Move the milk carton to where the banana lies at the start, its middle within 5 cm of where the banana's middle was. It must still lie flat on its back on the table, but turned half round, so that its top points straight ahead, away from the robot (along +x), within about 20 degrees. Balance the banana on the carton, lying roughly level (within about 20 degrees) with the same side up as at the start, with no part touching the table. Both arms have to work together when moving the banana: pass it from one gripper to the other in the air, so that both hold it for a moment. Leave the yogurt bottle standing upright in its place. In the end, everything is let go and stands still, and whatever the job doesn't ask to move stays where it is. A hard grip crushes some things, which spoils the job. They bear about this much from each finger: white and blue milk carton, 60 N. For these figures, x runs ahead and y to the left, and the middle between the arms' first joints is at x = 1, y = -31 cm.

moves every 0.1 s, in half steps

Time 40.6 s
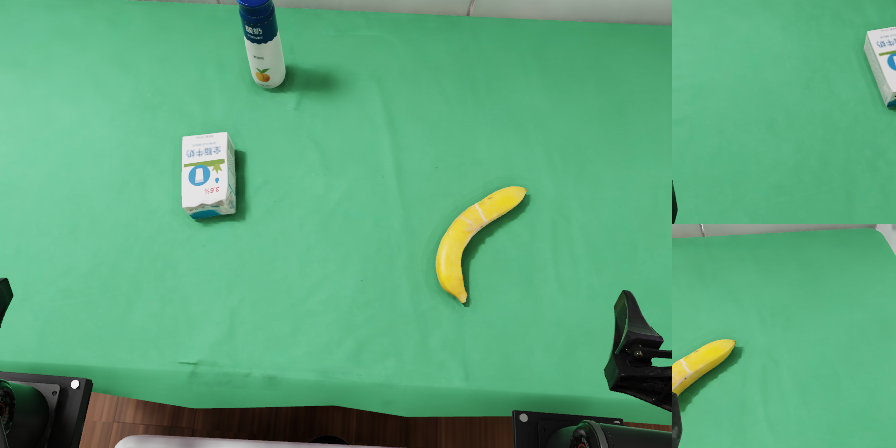C569 R572612274515552584599496485100 L413615279504563578600498497100

R503500510491492487500 L503480520486496495500
R507502518482486475500 L508460538469492488500
R512504533471472456495 L513448583451484481500
R517500543464464444495 L520448621440478478500
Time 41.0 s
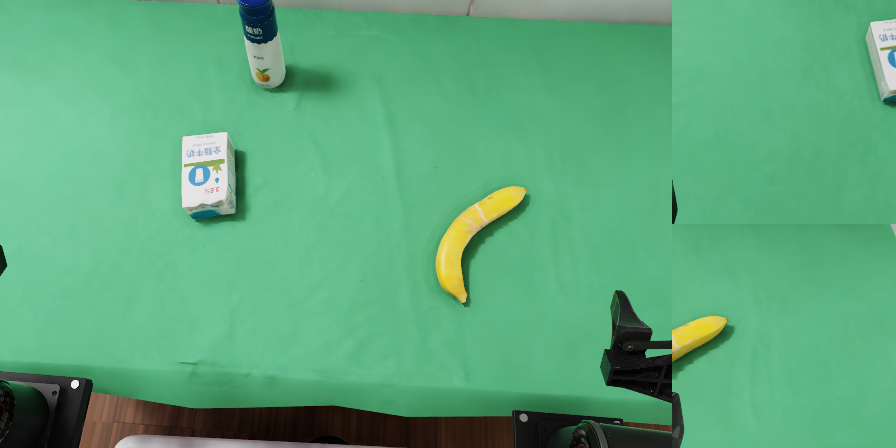C569 R573615277515560578598482495097 L413610287503577564600493503100

R521498551462456438495 L539476644439484480500
R522502555462452438500 L558498651443492482500
R522508557462448440500 L577530641449498485500
R520512559462446442500 L587550633453502489500
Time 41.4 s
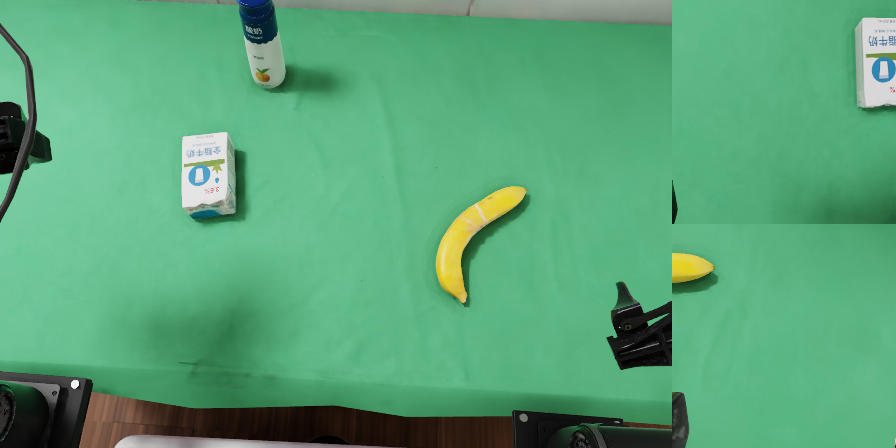C569 R576617284517573566584455528094 L421610310507594534599488511100

R510516559464440446495 L596572616455502493500
R500518560465436450495 L599586606458504495500
R480522559469430458495 L602600588462502498500
R470524558471428462500 L603608576464502500500
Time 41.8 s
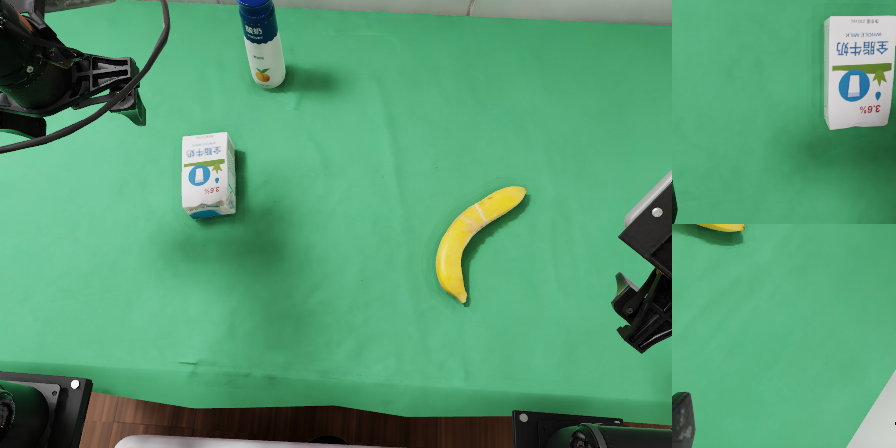C569 R575622292515582555555447565088 L436626327508599509599492511100

R462526557476424463500 L602620558466502502500
R455526555476422463500 L599626546466502504500
R449530551478422465495 L586616529472500506500
R447532548480422465495 L575604517476500506500
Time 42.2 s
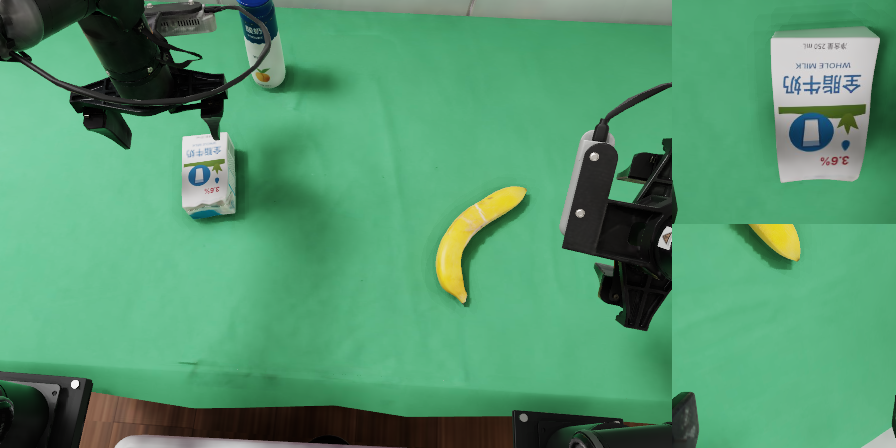C569 R567628299508588546512453587084 L450646333503599490599498510100

R443536544482420467495 L549562507486498503500
R438536540482420469500 L528528504494498498500
R434540534484418469500 L514506503
R432542530484418469500 L512500503
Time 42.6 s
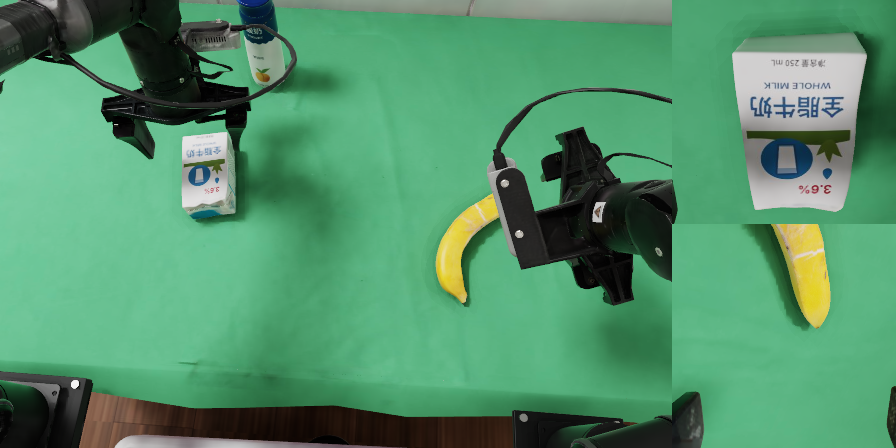C569 R558635304504592538471465589080 L453652334502599485600500510100

R429546525484418471495 L510500503
R429548521484418471495 L510502501
R427550515486418473495 L508502501
R427552511486416473500 L506502500
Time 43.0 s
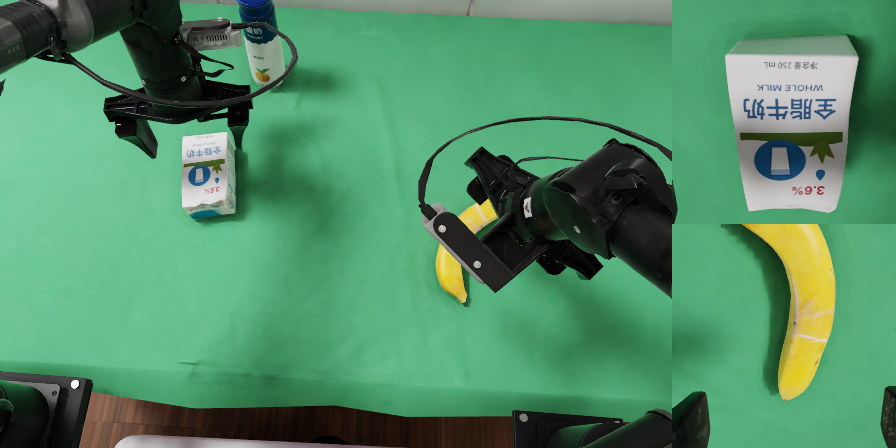C569 R545645306503596528426483565074 L454652334503599485599499511100

R434546506488424477500
R442542504491434481500
R464524504495458488500
R482510505500478494500
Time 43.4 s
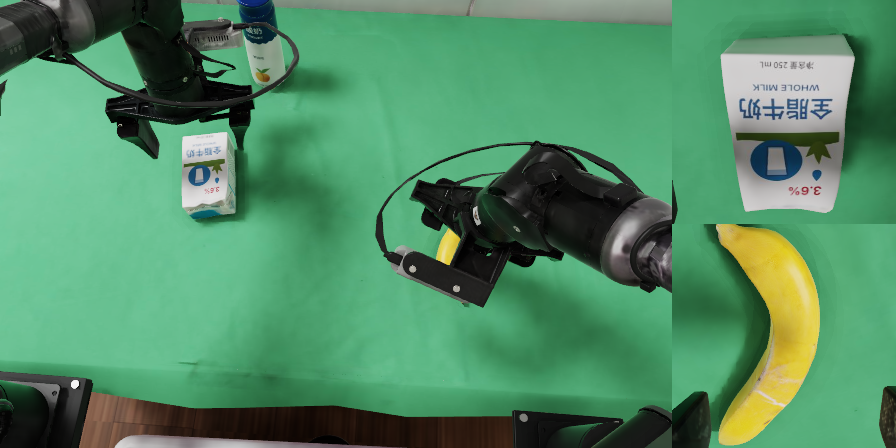C569 R538651305503597523408493539074 L455652334503599485599498511100

R492500507502490496500
R497500508
R499500508
R498500506
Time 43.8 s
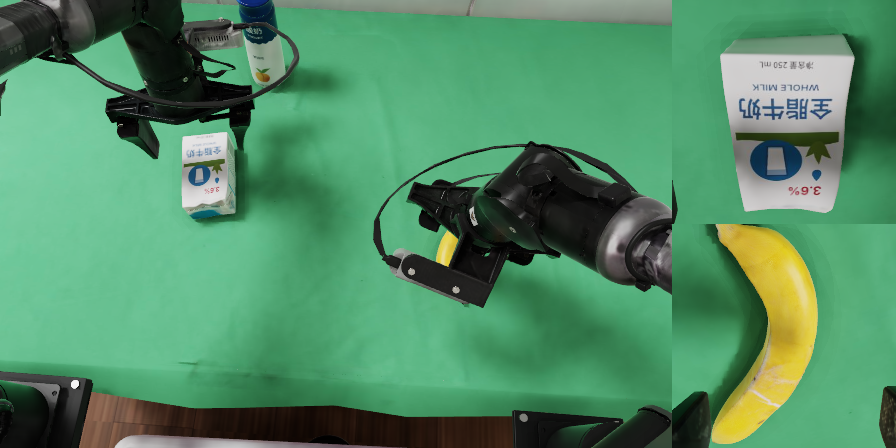C569 R537651306503597524407494537074 L455652334503599485599498511100

R498498506
R498498504
hold
hold
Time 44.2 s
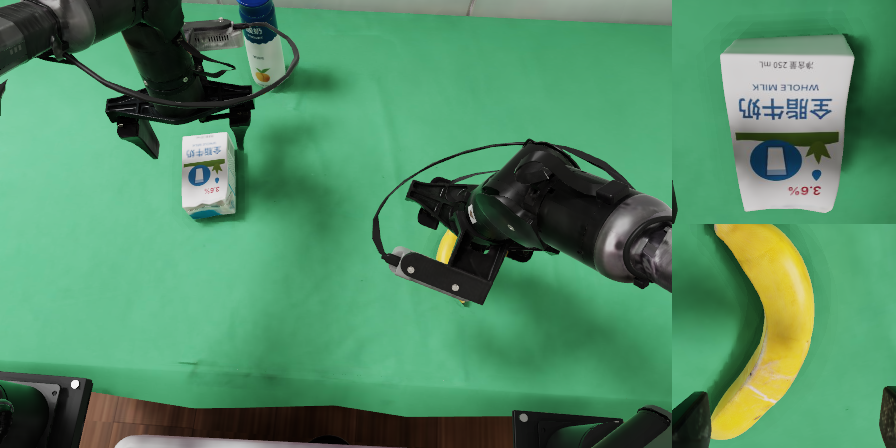C569 R537651307504597524407494536074 L455652334503599485599498511100

hold
R498516498496500500494 L499522492492500501494
R496532498494498498494 L501544484484502501494
R492562497488496495493 L501572482476502502490
R490586495484496493500 L499590482470502502493
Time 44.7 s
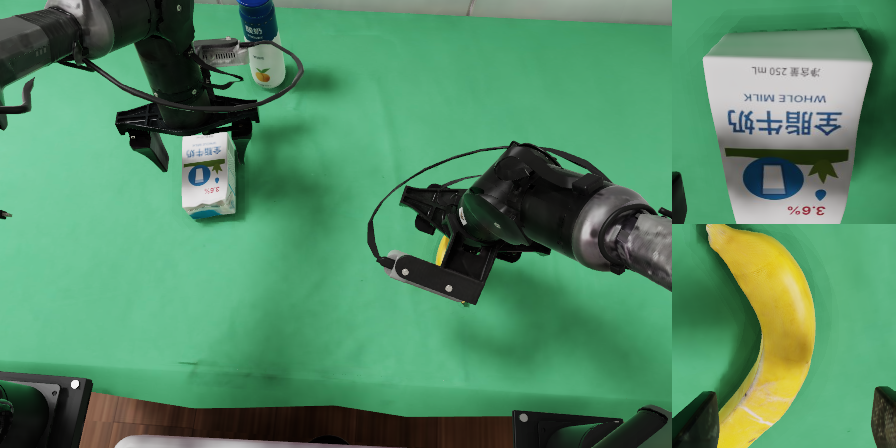C569 R536655307504598521406497535067 L455658332502598479599500511092

R493588492481496491495 L497576490474502500490
R498578494484498493500 L498558494480502499493
R502558496488500495495 L494526498488502499500
R502540500492502497500 L494508498494502500500
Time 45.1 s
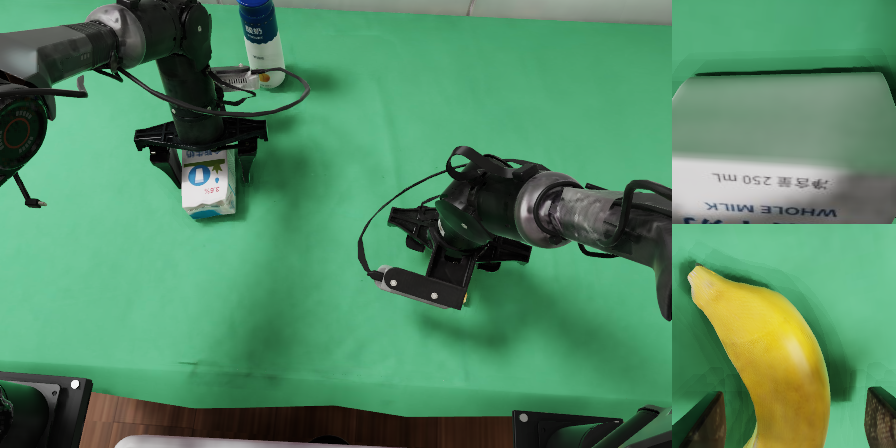C569 R535670305509599511405505531060 L456670331502595468599501510082

R502522502496502498460 L494498496496500500471
R502510502498504500460 L492496495496500500471
R502502502500504500475 L492496495496500500483
R504500502500504500489 L494496496496500500491
